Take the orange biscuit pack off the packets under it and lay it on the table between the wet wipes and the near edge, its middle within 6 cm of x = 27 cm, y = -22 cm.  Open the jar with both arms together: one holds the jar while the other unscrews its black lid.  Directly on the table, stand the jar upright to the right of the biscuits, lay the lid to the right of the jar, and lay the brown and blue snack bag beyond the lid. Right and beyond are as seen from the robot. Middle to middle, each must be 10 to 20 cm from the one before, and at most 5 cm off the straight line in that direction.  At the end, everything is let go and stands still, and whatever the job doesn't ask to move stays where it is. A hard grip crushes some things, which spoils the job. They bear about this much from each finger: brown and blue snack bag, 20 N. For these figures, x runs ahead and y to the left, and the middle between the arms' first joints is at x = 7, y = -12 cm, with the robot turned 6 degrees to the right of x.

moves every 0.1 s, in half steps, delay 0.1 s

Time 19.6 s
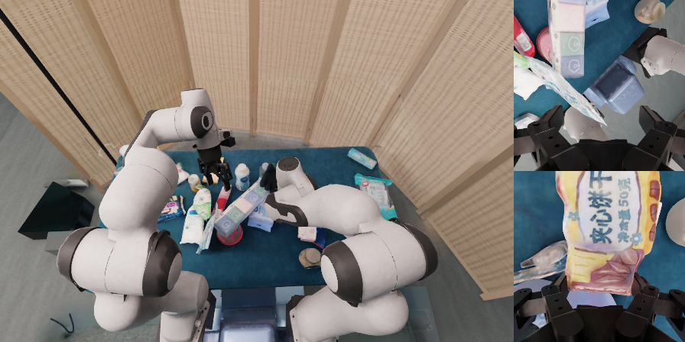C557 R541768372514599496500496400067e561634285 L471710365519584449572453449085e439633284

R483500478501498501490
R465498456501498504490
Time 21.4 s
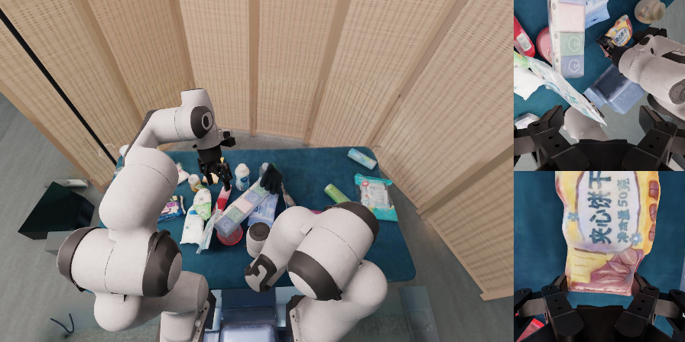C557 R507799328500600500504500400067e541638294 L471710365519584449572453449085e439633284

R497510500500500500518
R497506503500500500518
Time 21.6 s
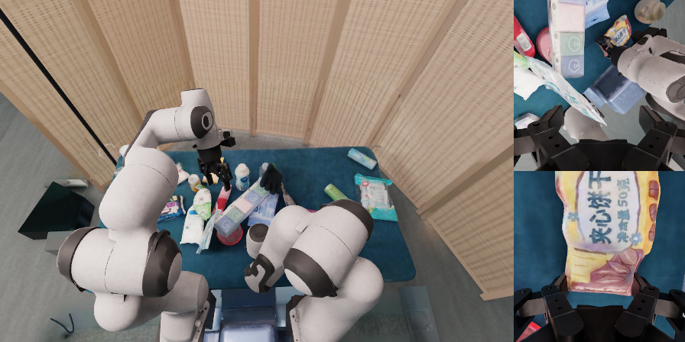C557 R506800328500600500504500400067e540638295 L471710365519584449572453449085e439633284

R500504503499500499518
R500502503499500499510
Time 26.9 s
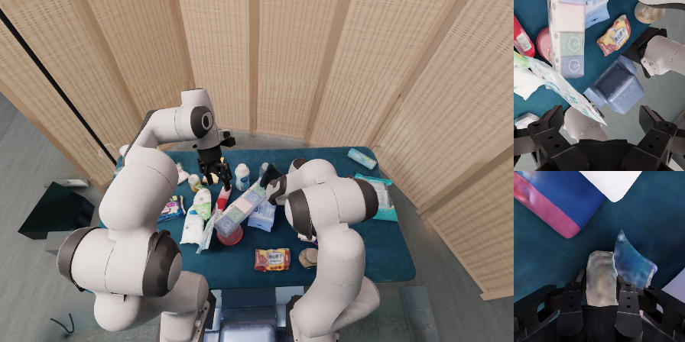C557 R547800395500600500413500451032e548649322 L471710365519584449572453449085e439633284

hold
R499494501
R499484501
R499458501
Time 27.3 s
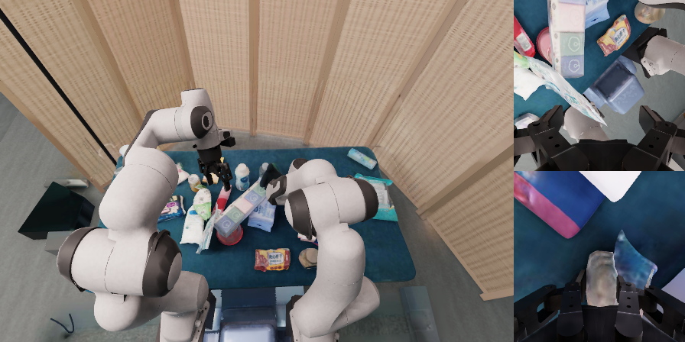C557 R547799395500600499413500451032e548649321 L471710365519584449572453449085e439633284

R501438499
R503418497
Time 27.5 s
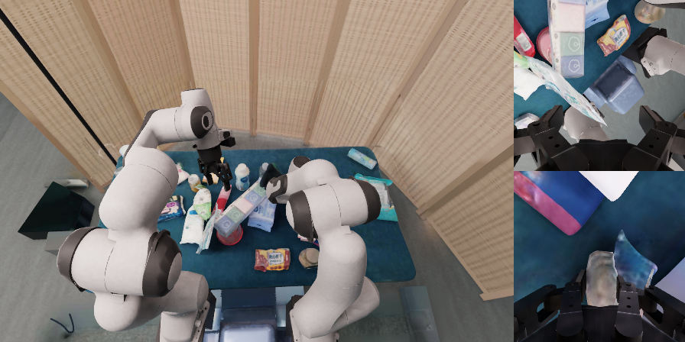C557 R547793396500600500413500451032e549646317 L471710365519584449572453449085e439633284

R503414497
R501428499
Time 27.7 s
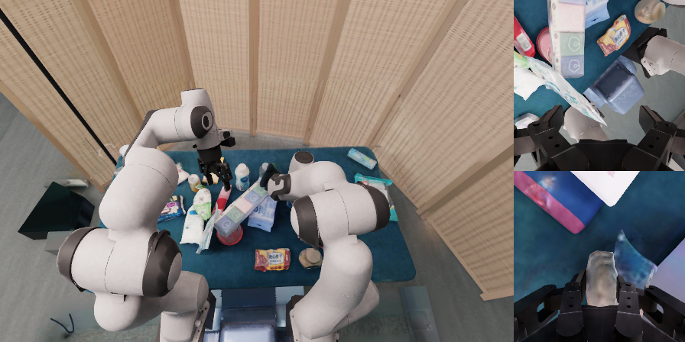C557 R547784396500600500413500451032e552642311 L471710365519584449572453449085e439633284

R502448496
R502480496
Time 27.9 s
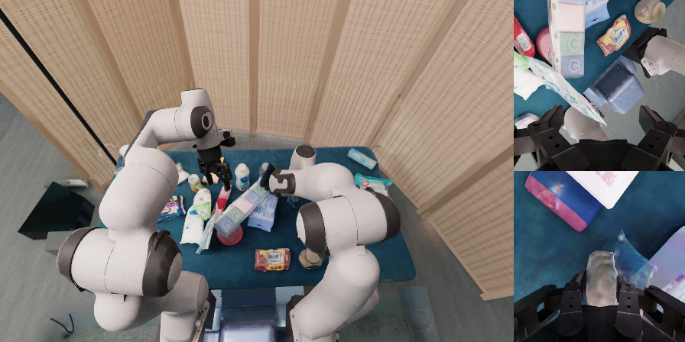C557 R547778396500600500413499451032e553640307 L471710365519584449572453449085e439633284

R500496497
hold
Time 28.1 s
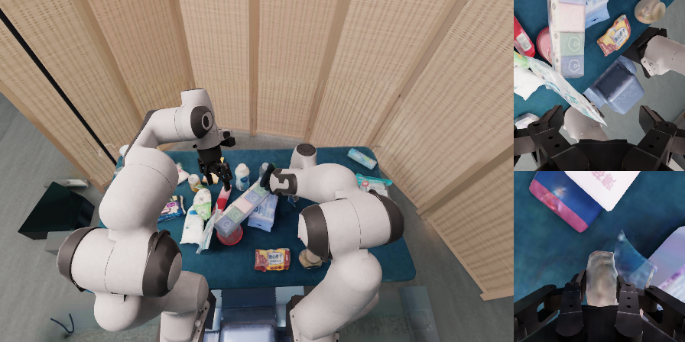C557 R547777395500600499413500451032e554640306 L471710365519584449572453449085e439633284

hold
hold
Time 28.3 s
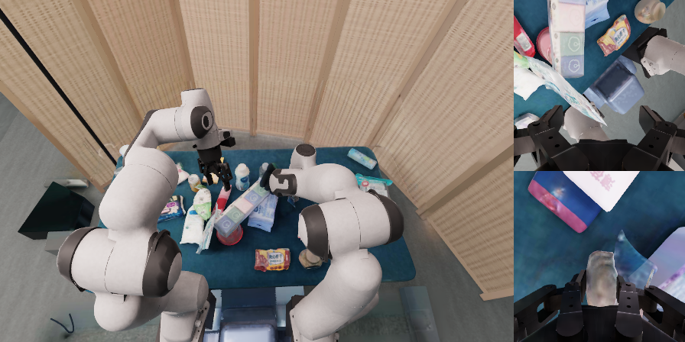C557 R547777395500600499413500451032e554640306 L471710365519584449572453449085e439633284

hold
hold
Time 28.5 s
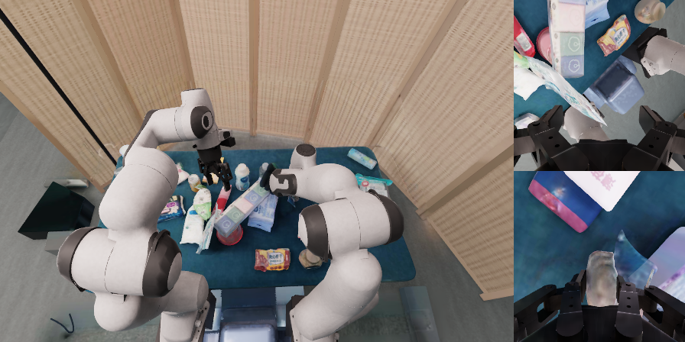C557 R547777395500600499413500451032e554640306 L471710365519584449572453449085e439633284

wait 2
R525500489500502500500
R549500477
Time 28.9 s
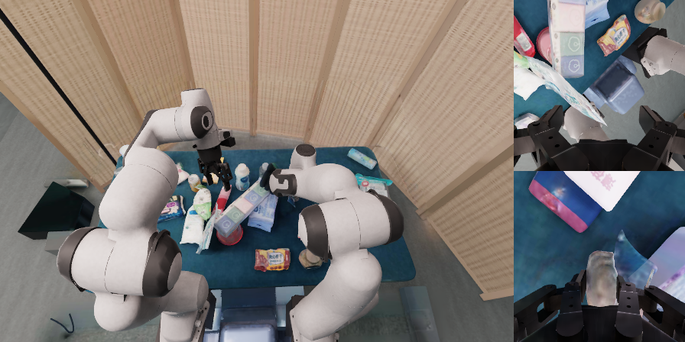C557 R548778395500600499412500452032e554639306 L471710365519584449572453449085e439633284

R590498456501504501500
R610496446501506501500
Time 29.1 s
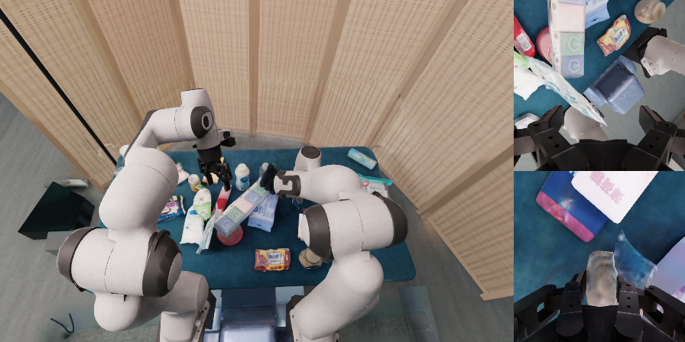C557 R557778391500600499412500453032e557638303 L471710365519584449572453449085e439633284

R618496439500506500500
R615498442500506500500
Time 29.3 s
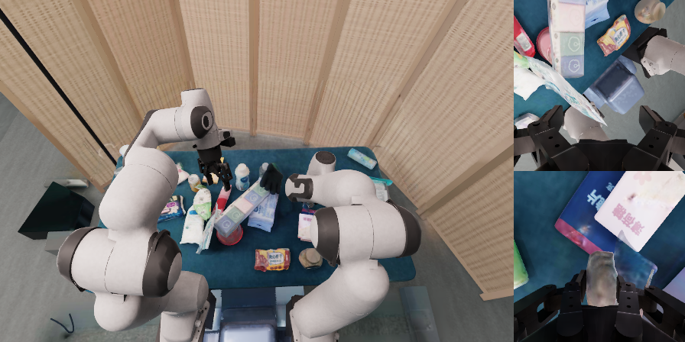C557 R570777385500600499410500456032e561637299 L471710365519584449572453449085e439633284

R610498446501506501500
R615500445501506501500
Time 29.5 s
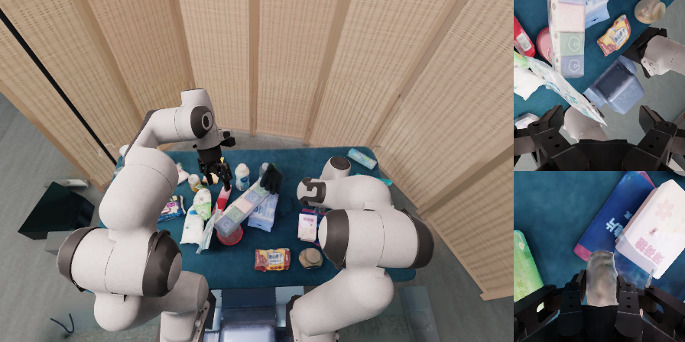C557 R581777379500600500409500458032e565636296 L471710365519584449572453449085e439633284

R609504448500506500500
R597510453500506500500
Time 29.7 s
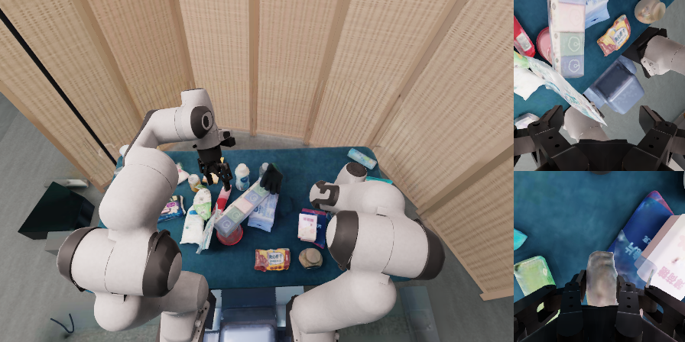C557 R594778373500600500408499461032e568635294 L471710365519584449572453449085e439633284

R571534465
R552554474501502499500
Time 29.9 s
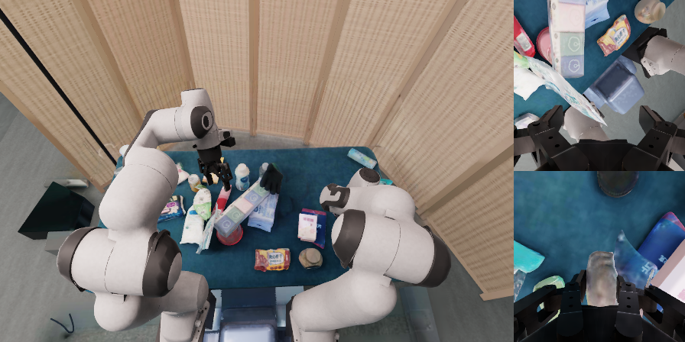C557 R602780369500600500407499462032e569636295 L471710365519584449572453449085e439633284

R523576490
R507580499
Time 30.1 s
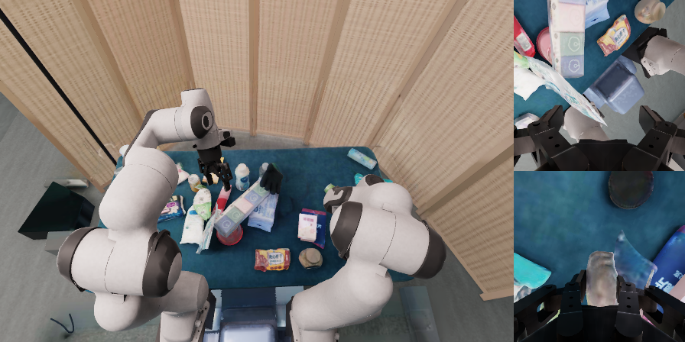C557 R606787367501600500407501463032e568638302 L471710365519584449572453449085e439633284

R500562506
R503546506
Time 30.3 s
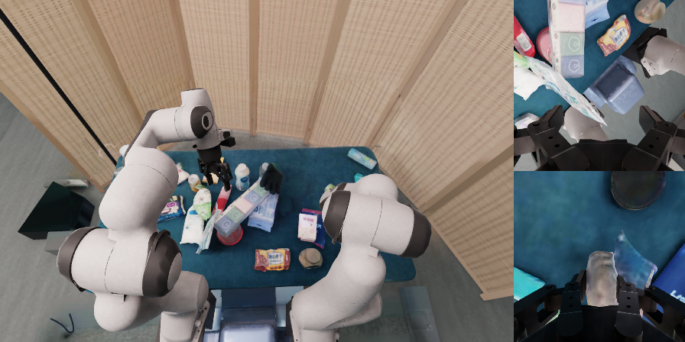C557 R605795367501600499407501463032e567641310 L471710365519584449572453449085e439633284

R501524504
R499518501
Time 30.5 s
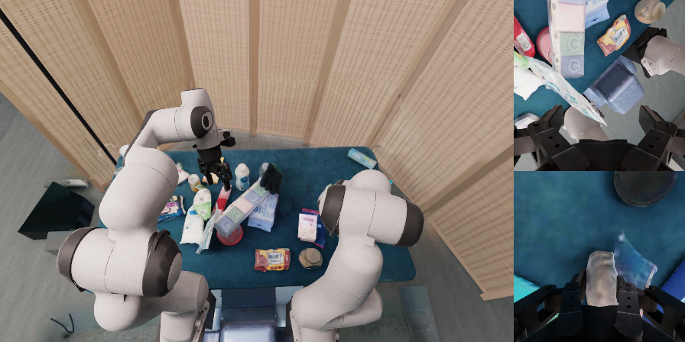C557 R606798367501600500407500463032e567643314 L471710365519584449572453449085e439633284

R498510504501500501523
R500506503500500503523
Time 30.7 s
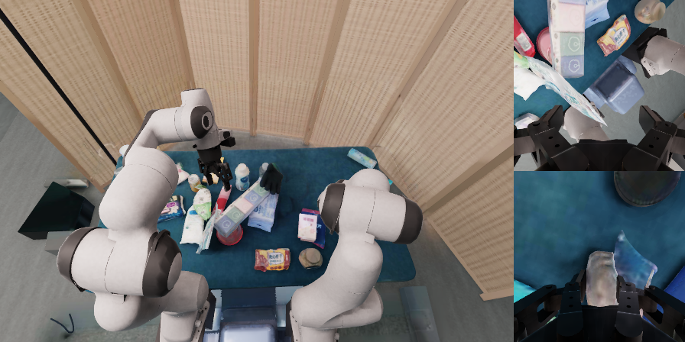C557 R605799367501600500407501463035e567644315 L471710365519584449572453449085e439633284

R501502501499500501520
R500502500500500500511
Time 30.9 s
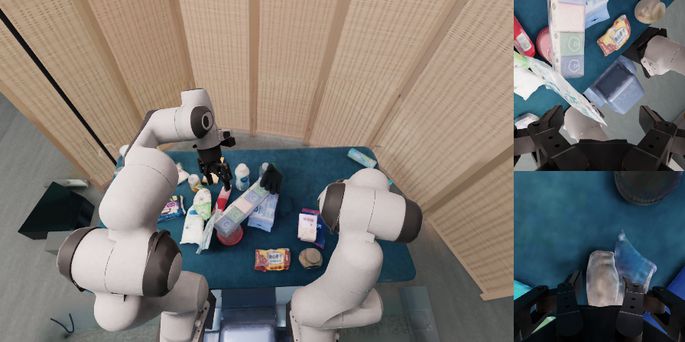C557 R606799367500600500407500463052e567644316 L471710365519584449572453449085e439633284

hold
hold
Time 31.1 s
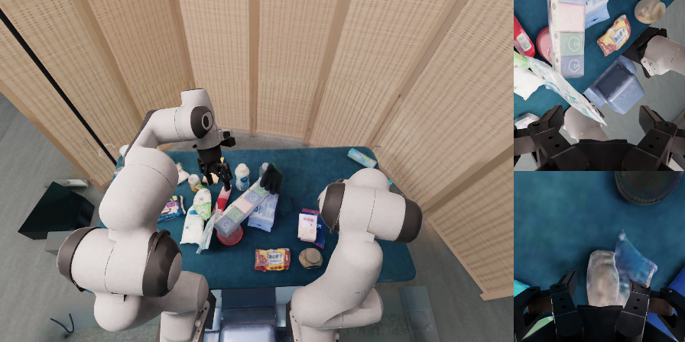C557 R606799367500600500407500463055e567644316 L471710365519584449572453449085e439633284

hold
hold
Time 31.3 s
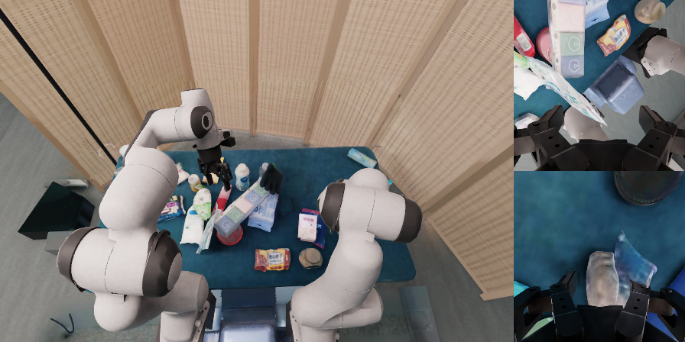C557 R606799367500600500407500463055e567644316 L471710365519584449572453449085e439633284

hold
R499486501
R499472501
R492438497499500501530
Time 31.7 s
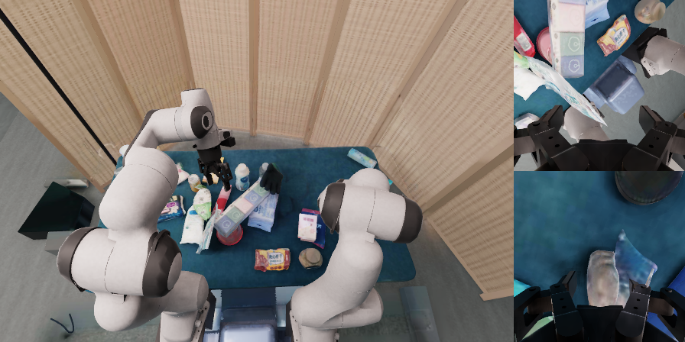C557 R606797368500600500407500463055e567643313 L471710365519584449572453449085e439633284

R483414491499500501530
R472392484500500500527
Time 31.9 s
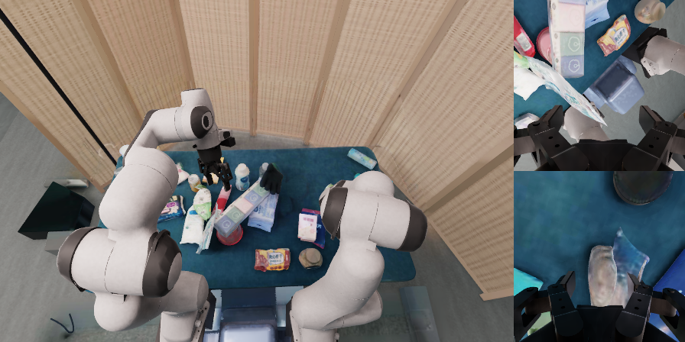C557 R604789368500600500407500463067e568639304 L471710365519584449572453449085e439633284

R467386481500500500518
R464384478499500499509
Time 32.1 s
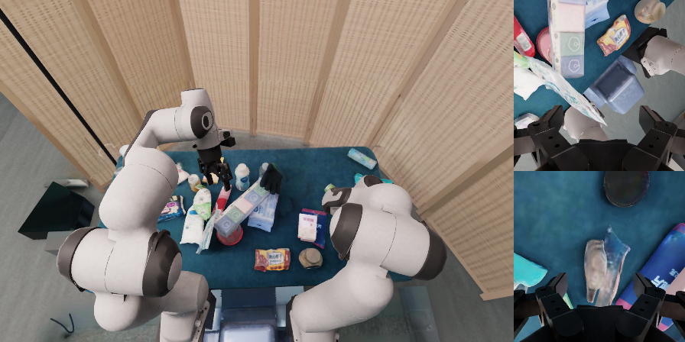C557 R601777366500600501407500462084e571635288 L471710365519584449572453449085e439633284

R465384483
R464386484
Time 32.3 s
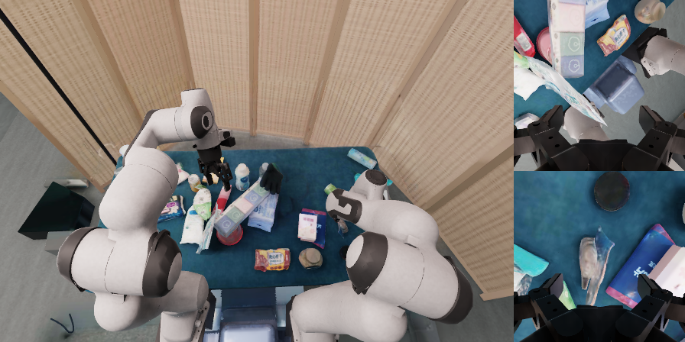C557 R597765365500600501407500462085e574634272 L471710365519584449572453449085e439633284

R463386483
R472408484
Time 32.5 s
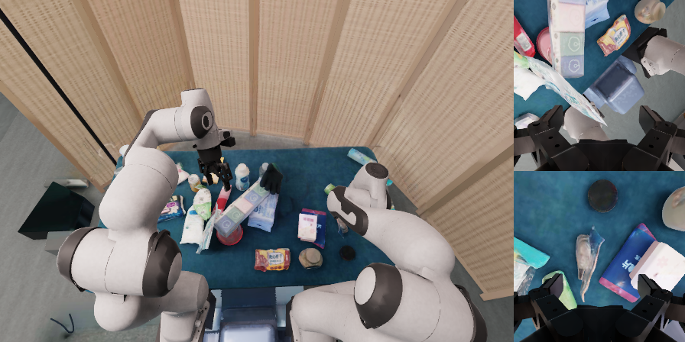C557 R593753363500600501407500462085e575636259 L471710365519584449572453449085e439633284

R479432486
R493476493
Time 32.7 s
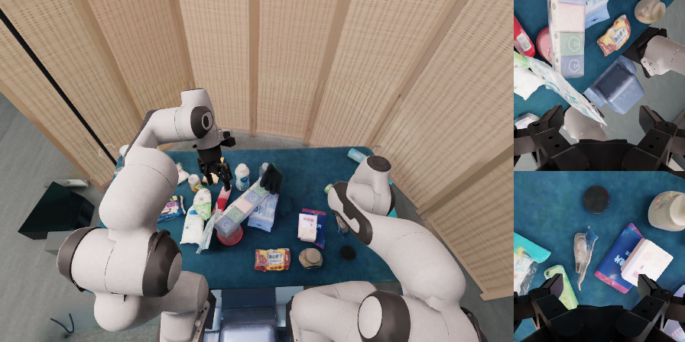C557 R591745362500600500407500462085e575637253 L471710365519584449572453449085e439633284

R497496497
R501504499
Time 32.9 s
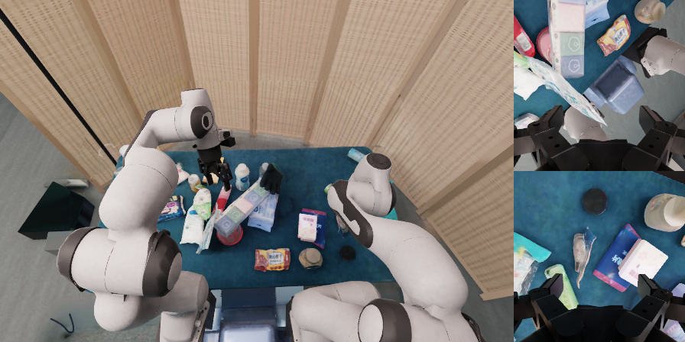C557 R591744362500600500407500462085e575637251 L471710365519584449572453449085e439633284

hold
hold
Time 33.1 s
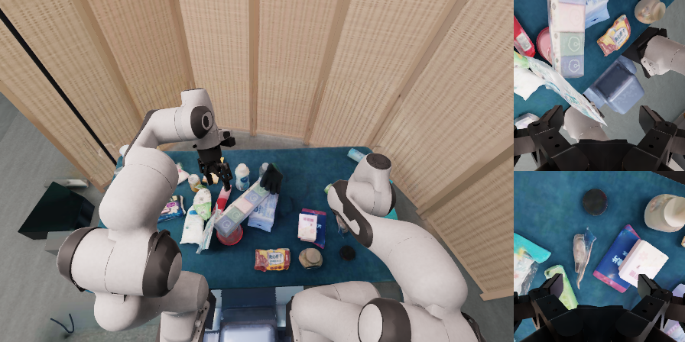C557 R591744362500600500407500462085e575637252 L471710365519584449572453449085e439633284

hold
hold
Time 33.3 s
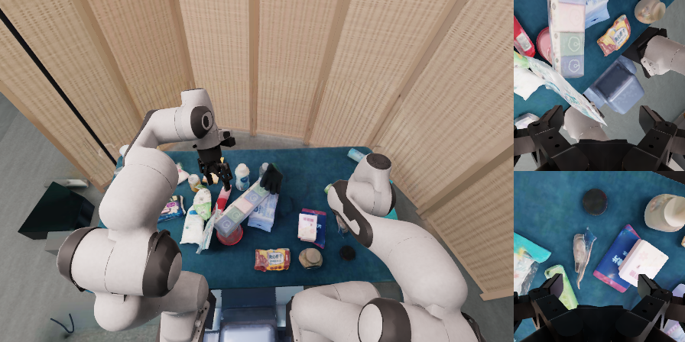C557 R591744362500600500407500462085e575637252 L471710365519584449572453449085e439633284

hold
hold
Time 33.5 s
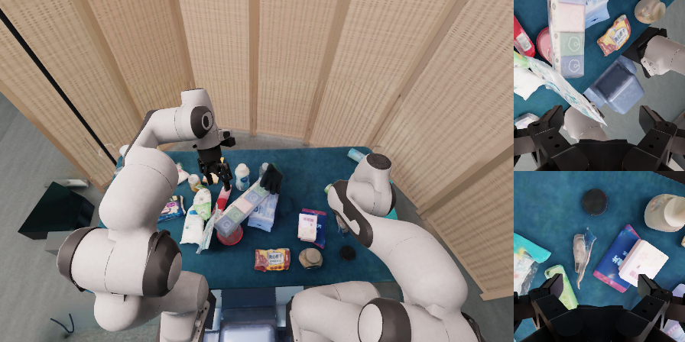C557 R591744362500600500407500463085e575637252 L471710365519584449572453449085e439633284

hold
hold
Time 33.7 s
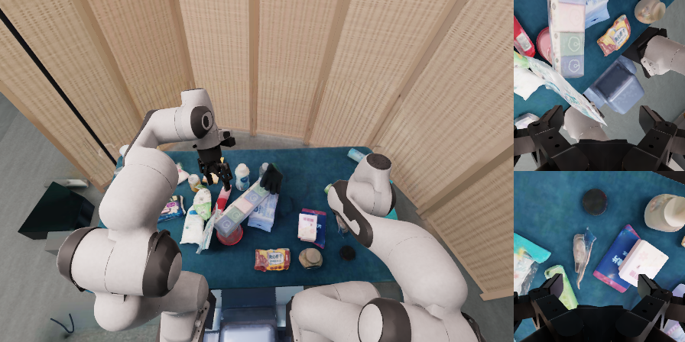C557 R591744362500600500407500463085e575637252 L471710365519584449572453449085e439633284

hold
hold
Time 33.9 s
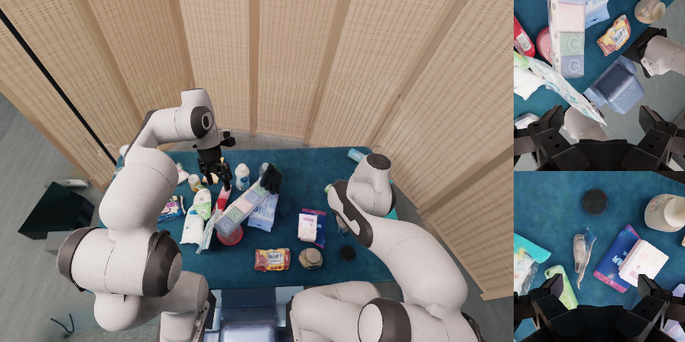C557 R591744362500600500407500463085e575637252 L471710365519584449572453449085e439633284

hold
hold
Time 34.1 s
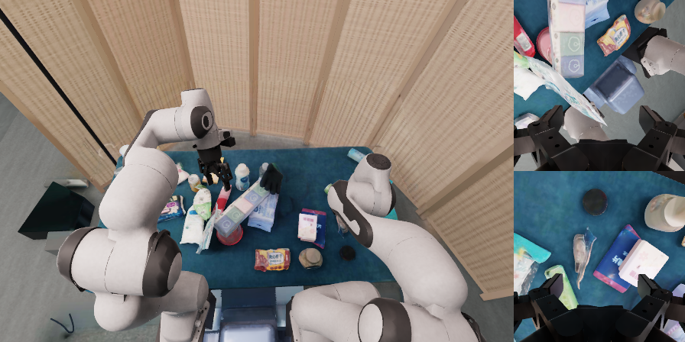C557 R591744362500600500407500463085e575637252 L471710365519584449572453449085e439633284

done
